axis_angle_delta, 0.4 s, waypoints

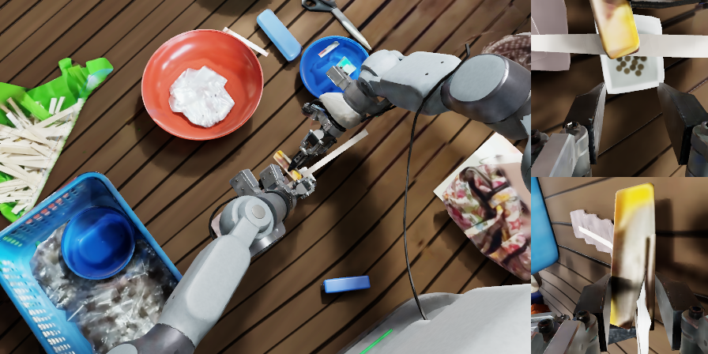R 425 -155 70, -7 80 -59, -8 -60 -80, 30. L 367 -151 78, 6 -60 -80, -7 -80 60, 35. Camera 216 79 1224, 19 -14 -97, -60 -80 0

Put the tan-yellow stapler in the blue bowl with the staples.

right position: 4.3 -1.6 0.4; rotation: -0.59 -0.51 -0.62 12.9; gripper: 2.6
left rotation: 0.71 -0.45 0.54 0.1; gripper: 2.8
